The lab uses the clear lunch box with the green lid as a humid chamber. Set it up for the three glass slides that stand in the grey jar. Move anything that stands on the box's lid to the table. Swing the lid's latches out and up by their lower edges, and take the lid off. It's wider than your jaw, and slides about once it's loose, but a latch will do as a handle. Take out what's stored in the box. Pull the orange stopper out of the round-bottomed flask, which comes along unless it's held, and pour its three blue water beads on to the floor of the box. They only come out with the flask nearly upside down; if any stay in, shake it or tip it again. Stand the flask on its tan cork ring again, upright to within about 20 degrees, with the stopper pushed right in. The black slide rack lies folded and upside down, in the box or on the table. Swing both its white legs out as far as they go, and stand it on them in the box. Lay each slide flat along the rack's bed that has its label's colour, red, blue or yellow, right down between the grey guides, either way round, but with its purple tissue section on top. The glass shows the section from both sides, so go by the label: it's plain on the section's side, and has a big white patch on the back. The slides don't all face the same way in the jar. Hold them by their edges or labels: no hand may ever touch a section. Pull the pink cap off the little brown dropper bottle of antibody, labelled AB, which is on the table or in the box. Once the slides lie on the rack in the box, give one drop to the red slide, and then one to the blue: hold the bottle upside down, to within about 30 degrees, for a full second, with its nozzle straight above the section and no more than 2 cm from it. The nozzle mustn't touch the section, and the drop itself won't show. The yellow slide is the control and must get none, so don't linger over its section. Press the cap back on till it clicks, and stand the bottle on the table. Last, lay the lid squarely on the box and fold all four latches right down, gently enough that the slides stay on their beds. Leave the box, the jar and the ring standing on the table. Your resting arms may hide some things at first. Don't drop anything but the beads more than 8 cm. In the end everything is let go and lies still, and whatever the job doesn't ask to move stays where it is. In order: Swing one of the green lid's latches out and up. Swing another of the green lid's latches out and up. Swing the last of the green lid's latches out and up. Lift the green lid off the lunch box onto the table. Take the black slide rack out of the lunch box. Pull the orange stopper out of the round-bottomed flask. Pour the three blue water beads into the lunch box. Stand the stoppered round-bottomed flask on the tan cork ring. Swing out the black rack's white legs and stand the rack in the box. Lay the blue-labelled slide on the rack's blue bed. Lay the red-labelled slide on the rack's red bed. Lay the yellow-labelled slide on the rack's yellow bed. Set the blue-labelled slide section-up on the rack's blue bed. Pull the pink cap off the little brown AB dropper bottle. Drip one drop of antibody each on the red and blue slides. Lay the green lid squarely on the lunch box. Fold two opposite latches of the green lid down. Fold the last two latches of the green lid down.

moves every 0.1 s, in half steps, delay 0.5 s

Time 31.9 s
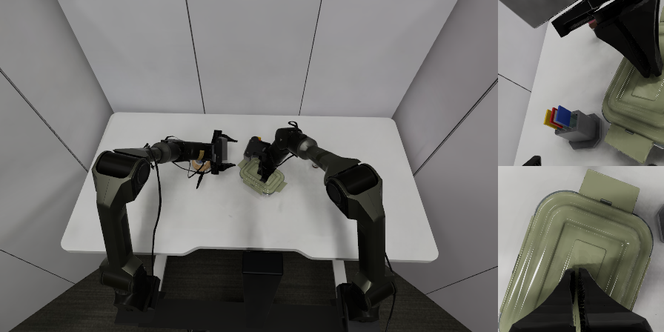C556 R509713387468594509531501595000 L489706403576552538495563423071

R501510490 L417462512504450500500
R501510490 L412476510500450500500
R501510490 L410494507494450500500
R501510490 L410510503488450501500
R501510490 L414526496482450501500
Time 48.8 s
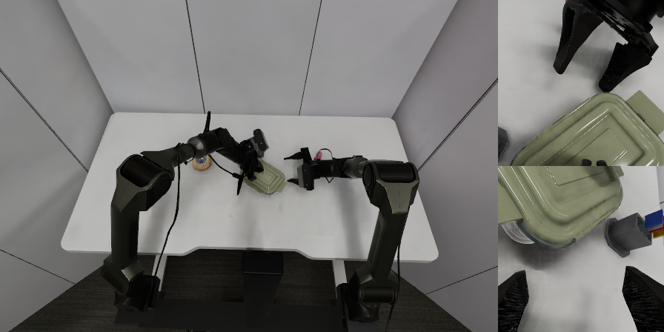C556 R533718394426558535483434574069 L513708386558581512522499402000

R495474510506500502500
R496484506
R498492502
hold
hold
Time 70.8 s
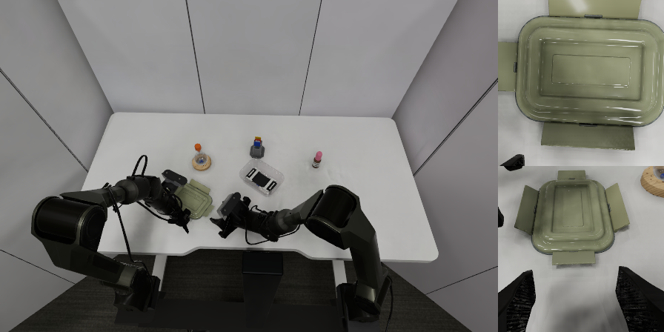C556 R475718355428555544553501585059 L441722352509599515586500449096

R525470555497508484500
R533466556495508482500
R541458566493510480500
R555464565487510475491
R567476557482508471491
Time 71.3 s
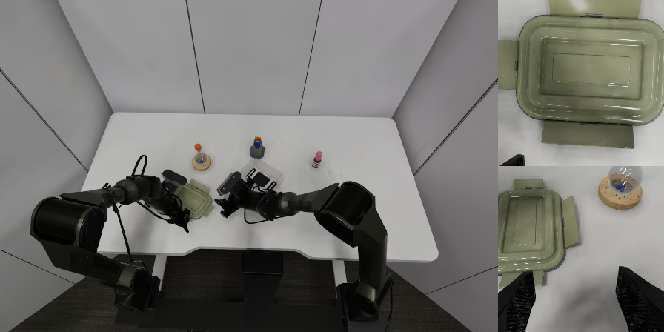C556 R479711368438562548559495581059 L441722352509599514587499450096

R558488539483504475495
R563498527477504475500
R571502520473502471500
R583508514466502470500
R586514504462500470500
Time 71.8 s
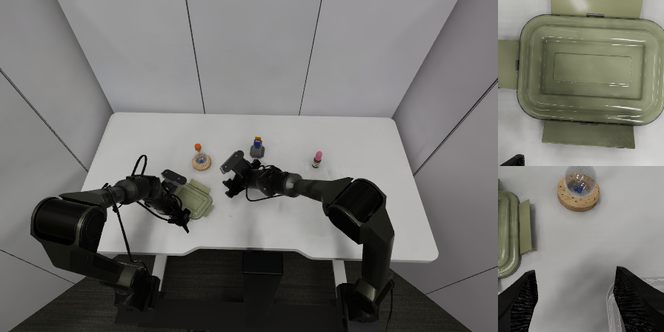C556 R486704380450572548562491578053 L441722352509599514587499450096

R560516497471500479500
R552518493471498483500
R546516492473498485500
R546516492473498485500
R536514494479498489500
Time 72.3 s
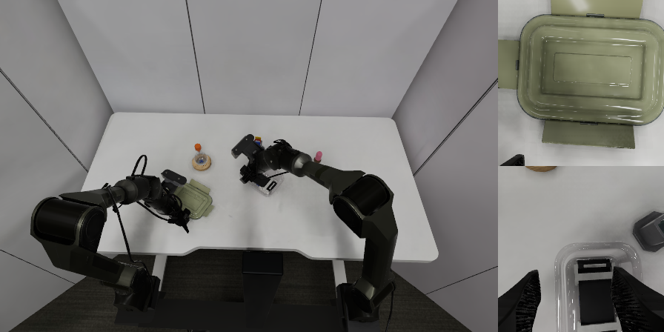C556 R501703385466587536563492577051 L441722352509599514587499450096

R520520499486498493500
R508524502492500496500
R502526502
R500526504
R500526506
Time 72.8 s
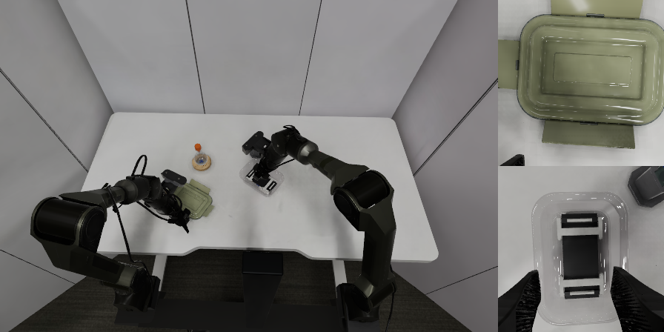C556 R512705384477595519562499578051 L441722352509599514587499450096

R500528504496500498500
R502528504
R502522502
R500514504
R500510504
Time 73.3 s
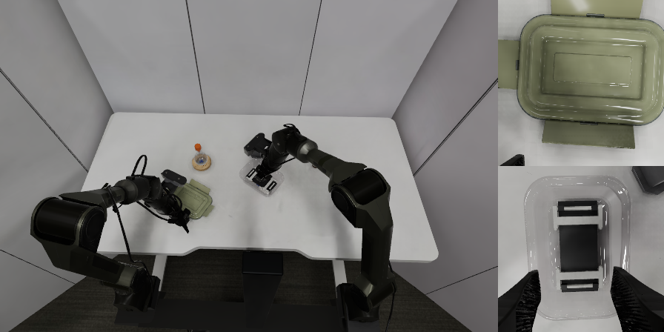C556 R513708384479597515562501579051 L441722352509599514587499450096

R500510504
R500508504
R500508504
R502506504
R500502504
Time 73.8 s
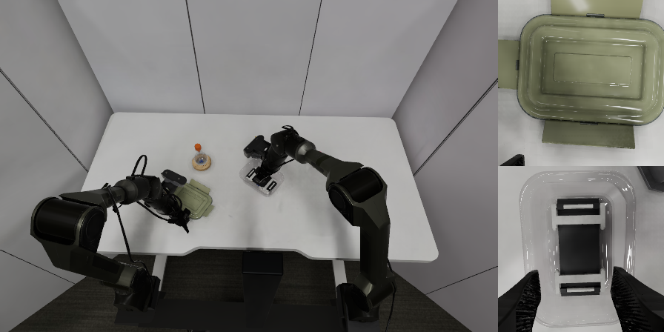C556 R513711384480597514562502579051 L441722352509599514587499450096

hold
hold
hold
hold
hold
hold
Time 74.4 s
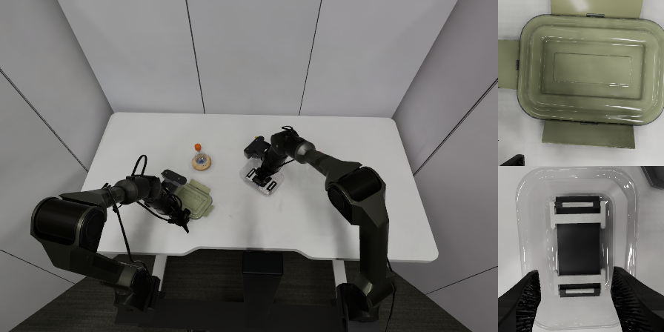C556 R513712384480597513562502579051 L441722352509599514587499450096

R496520506
R493536512
R493534510500502500500
R494530508
R492528506
R494518504
R494520502
R494518502
R492520502
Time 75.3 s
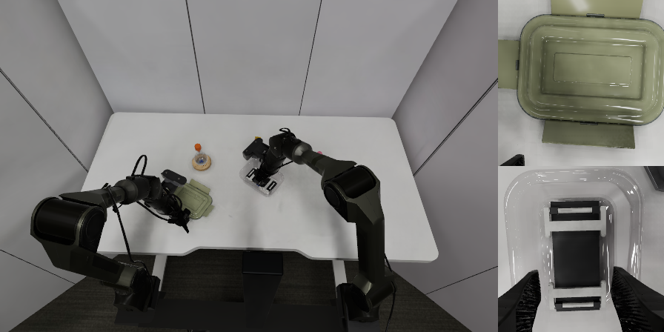C556 R512717385480597513562502578051 L441722352509599514587500450096

R494514500
R494512500
R492512500
R492514500
R492516500
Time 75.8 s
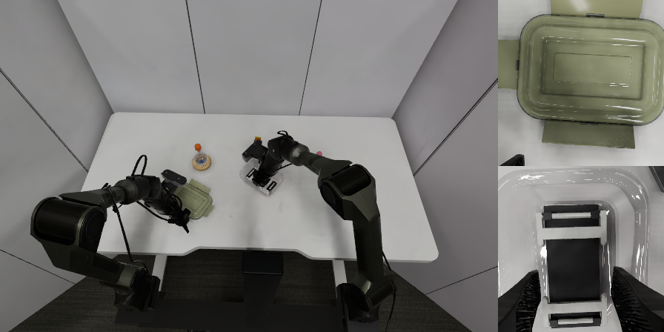C556 R512721387480597514562502578051 L441722352509599514587500450096

R494512498
R496508498
R496504496
R496502496
R496502496500500500480
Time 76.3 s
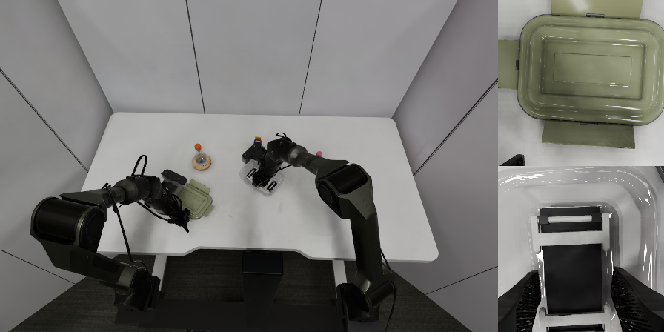C556 R511724387480597513563502578051 L441722352509599514587500450096

R496502496500500500480
R498502496500500500487
R500502496500500500488
R500502496500500500488
R500500500
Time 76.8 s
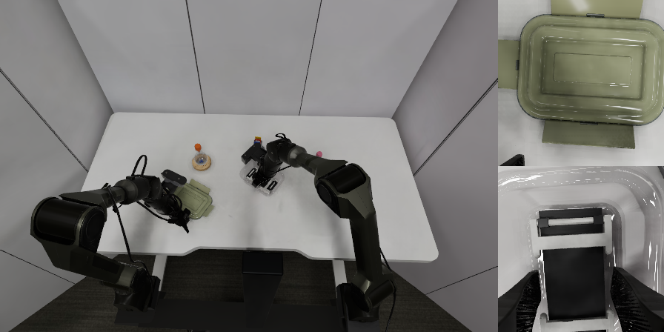C556 R511725388480597514563502578047 L441722352509599514587500450096

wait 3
R500472498 L507490528508496500460
R500446498 L513480553514492497460
R493430486500496500490 L518470575518490495460
R489420479502494500490 L522466581520490495478
R487424473502492500490 L522466581522488495491
R480442457502488500490 L524464581522488493500
R475458443500484500490 L524464581522488493500
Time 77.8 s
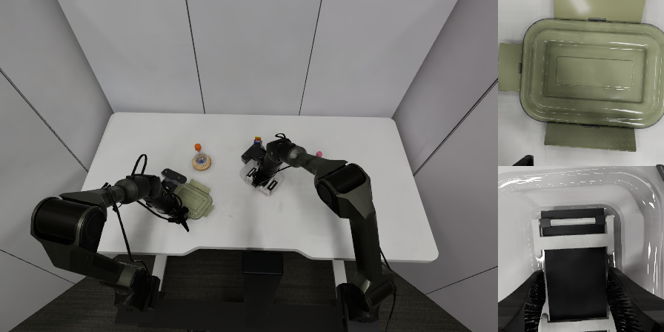C556 R511724388480597514563502578044 L441721354509598516587500452073

R470470429500482498490 L526462581522490493500
R470482421500480498490 L528458579522490491500
R470490419500480498490 L528456579522490491500
R468492424500480500490 L528454579521488489500
R466492426502480500490 L528452577521488489500
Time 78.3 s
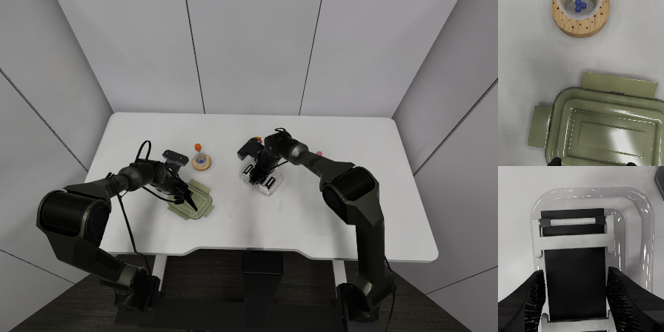C556 R507712382478597513559502581044 L445714370510595530591503459042

R464490426502478500490 L530450575521490489500
R464490426502480502490 L530452571521490489500
R466508432502482502490 L527454563519492489500
R471524437502484502490 L525460555517492489500
R478524455502488502490 L520470541514496491500
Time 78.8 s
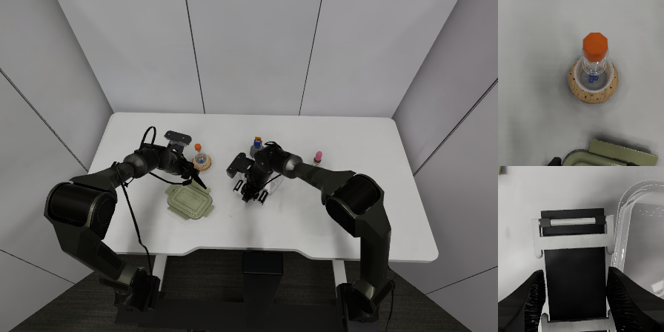C556 R500711366478597509548503588044 L449706387512589544594503467042

R487532477502494502490 L515482523508498496500
R494538492 L511490511
R498542498 L508494506
R500538498 L508498504
R500530498 L508498504
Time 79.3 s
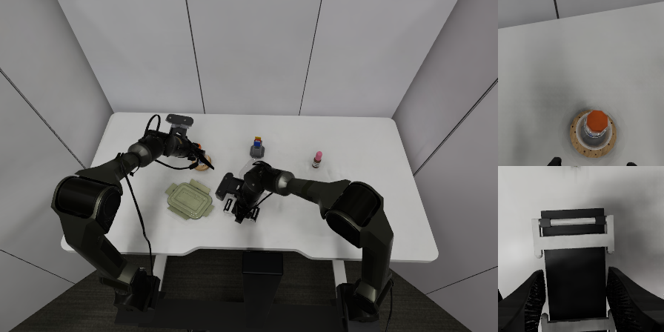C556 R493713351477597506535502594044 L454697400514583555597500474042

R502524500 L508498502
R502520500 L506498502
R502518500 L504498502
R502514500
R502516500
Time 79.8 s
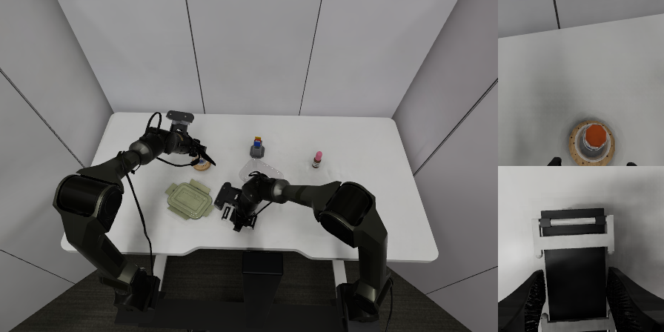C556 R492721349476597506534502594044 L454696402514581556597500475042

R502516500
R502512500
R502506498
R502504500
R502504500
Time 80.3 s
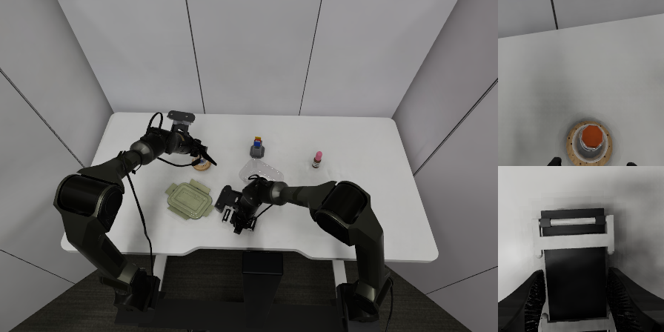C556 R492725349476597507533502594044 L455695402515581556597500475042

R502504500
R502504498
R502504498
R502504498
R502504500
R502504500
R502504498
hold
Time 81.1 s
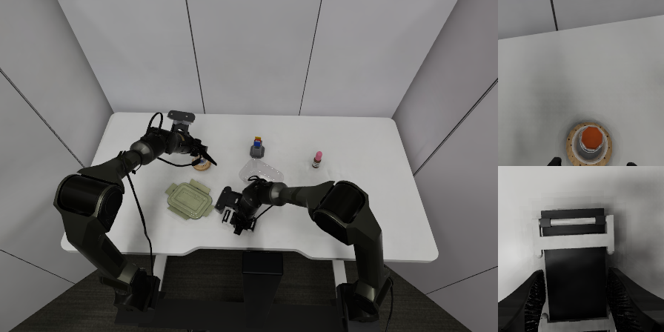C556 R492726349476597507533502594044 L455695402515581557597500475042

hold
R502504500500500498520
R502502500500500498520
R502502498498500498513
hold
R500496500
R500496500
R500496500
R498496500
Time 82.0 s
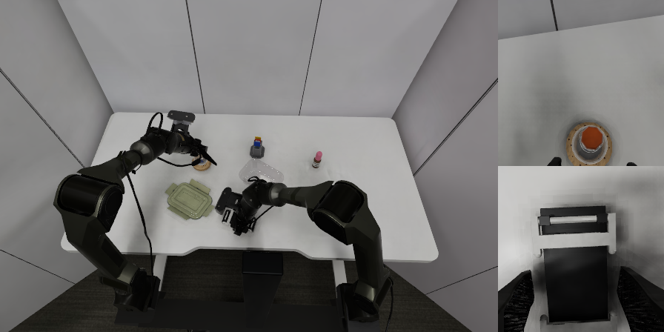C556 R492727349476597506533502594062 L455695402515581557597500475042

R498496502
R496496502
R498496502
hold
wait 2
R504478500 L503514512502500498500
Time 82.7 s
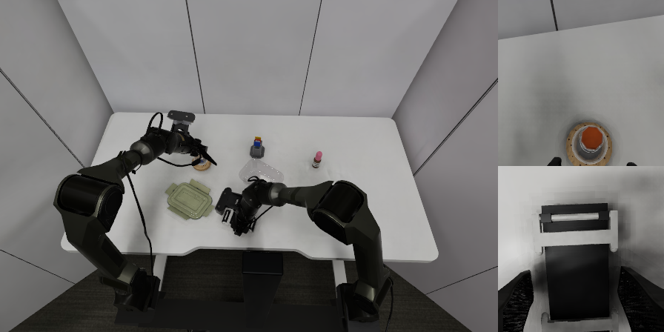C556 R492727349477597506533502595062 L455695402515581557597500475042

R508462498 L505526520
R510458497 L507528522502500496500
R510458499 L505524520
R510464501 L503518518
R510468503 L501514516
R510474503 L501512512
R508480504 L501510510
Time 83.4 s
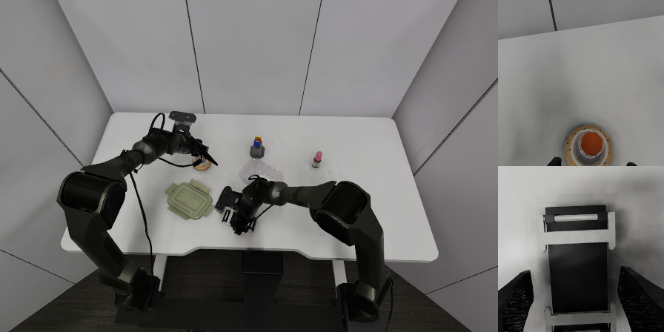C556 R492724348476597505532503595062 L456698404515581557597500474042

R506486504 L499510510
R504492506 L499510510
R504494506 L499512512
R502494506 L501510510
R502496506 L498506508
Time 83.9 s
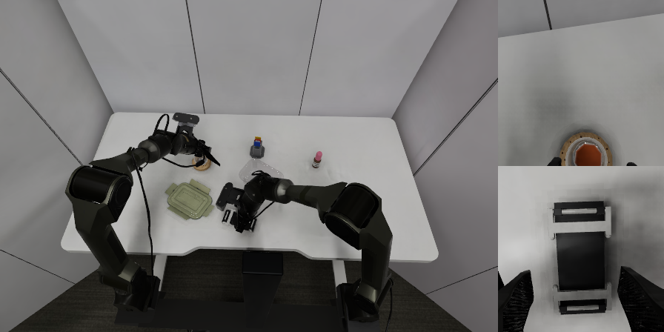C556 R494718347476597505532503595062 L458702407516580557597499474042

R502496506 L496502504
R502496506 L496500502
R502498504
L496500502502498498468
L496500500502498498468
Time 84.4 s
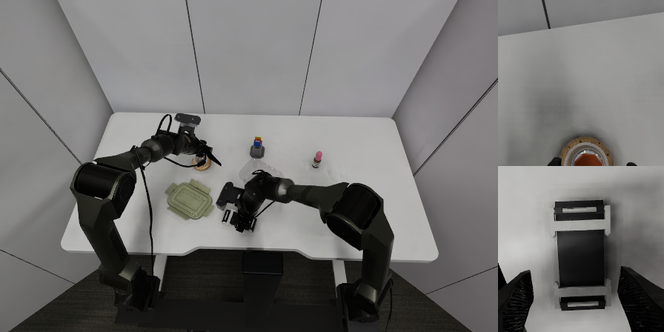C556 R494717347476597505532503595062 L458705408516580557596499474042

L498500500500500500482
L498502496500500500490
L498502496500500500490
L498502498500500500490
hold
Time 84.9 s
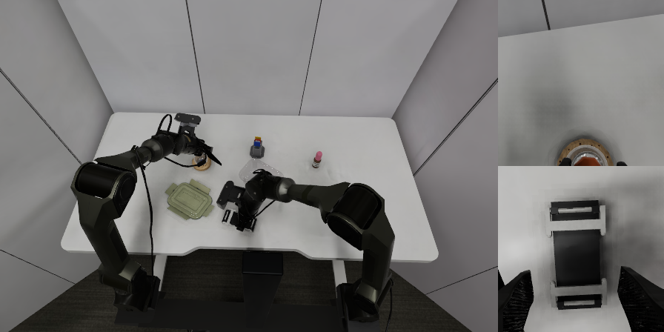C556 R494716348476597505532503595062 L458704409517580558597498474024

hold
hold
hold
R502498500494512504486
R502496502488526507486
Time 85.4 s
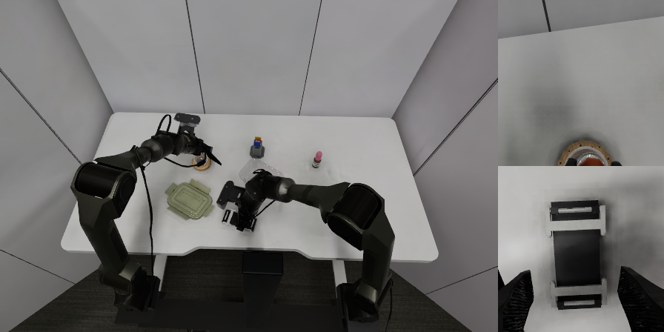C556 R494716348476597505532503595062 L458704409517579558597498474020

R502494502482536509493
R502494498477542511500
R500492498475542511500
R500490498475544511500
R498488498475544511500
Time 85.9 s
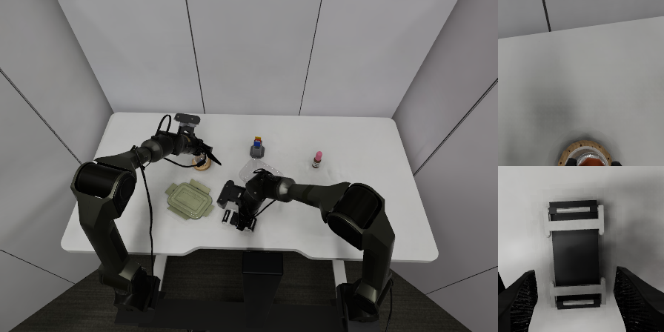C556 R495716348476597506535503594053 L458705409517579559597498474020

R496486498475544511500
R494484500475542513500
R494484500475542513500
R492482502473542513500
R492482502473542513500
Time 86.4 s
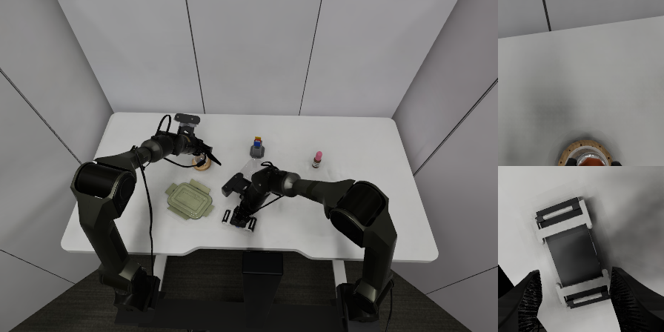C556 R495715349470596500559518578049 L458705409517579558597498474020

R492480504473542513500
R490478505473540513500
R490478507473540513500
R490476507471540514500
R490476507471540514500
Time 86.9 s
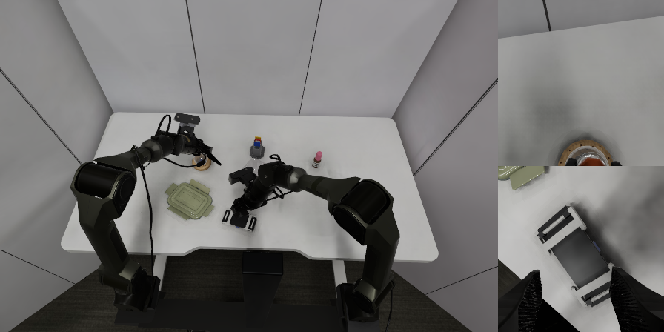C556 R495712351462593496577534553049 L458705409517579558597498474020

R490474507471540516500
R488472509471540516500
R489470511471538516500
R491470510471538516500
R491470512469538516500
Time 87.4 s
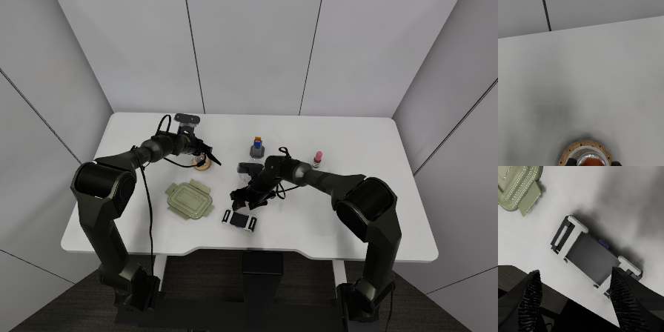C556 R494709353453588492586547521049 L458705409517579558597498474020

R491468512469538518500
R489466515469536518500
R489464515469536518500
R491462516469536520500
R491462518469536520500
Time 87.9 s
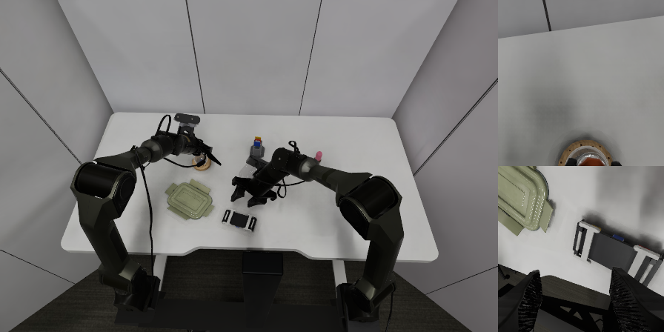C556 R493704356443582491582556487049 L458705409517579558597498474020

R491460520469534520500
R493460520467534520500
R493458520467532522500
R495456522467532522500
R495454524467532524500
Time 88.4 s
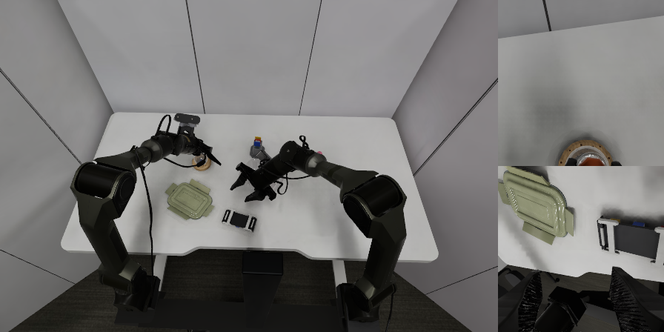C556 R492698360433574492568558455049 L458705409517579558597498474020

R495452526467532524500
R497450526467532526500
R499448528467530526500
R502448530467530526500
R504448530465528528500
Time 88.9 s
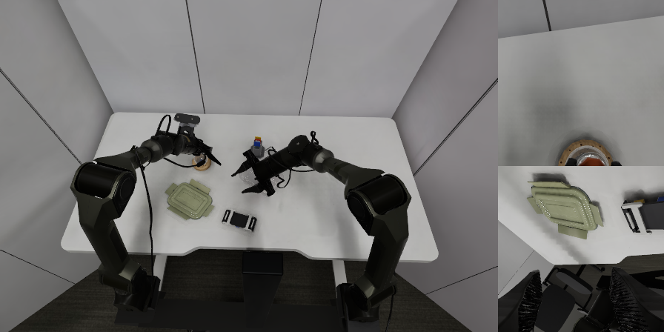C556 R492691365423564496547552429049 L458705409517579558597498474020

R504446532465528528500
R506444532467526530500 L500486498
R508442534467526530500 L500472498
R512440533468526532500 L500454498
R514438533468524532500 L502438504
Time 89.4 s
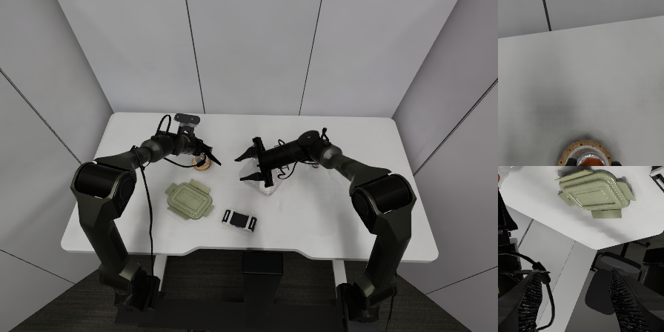C556 R493683371414551503521540411049 L458705409517579558597498474020

R514442531470522532500 L518422501504498492490
R514444529471520529500 L534414494505496486490
R509460520481512523500 L530434494503496486490
R502472508489506515500 L545438488503496480490
R498482500496500508500 L555438481503496474490
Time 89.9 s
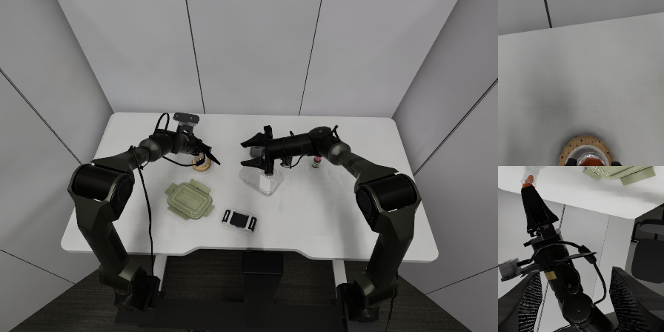C556 R495673379408537512496521402049 L458702407516581556597498474020

R496488498498500506500 L565430475502494470490
R496488498 L551442483505496476490
R496490498 L549440481503496476490
R498492496 L553436475503496472490
R498494496 L560428469500496468490
